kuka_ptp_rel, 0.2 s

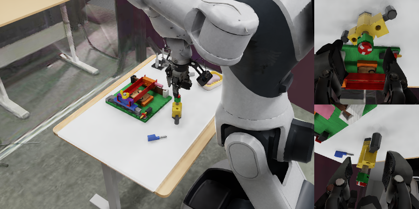R joints -26 -45 1 -92 78 56 10, 321 -96 96, -16 45 -88, -70 -68 -21, 46. L joints -23 -97 45 -102 68 -38 -9, 248 -14 146, -3 -2 -100, -3 100 -2, 54. Camera -219 846 883, 43 -64 -64, -83 -56 0

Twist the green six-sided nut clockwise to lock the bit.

R: PTP_REL {A1 -0.20, A2 -1.88, A3 -1.20, A4 2.20, A5 10.13, A6 0.94, A7 -7.87}
R: GRIP(46.5)
L: GRIP(54.7)
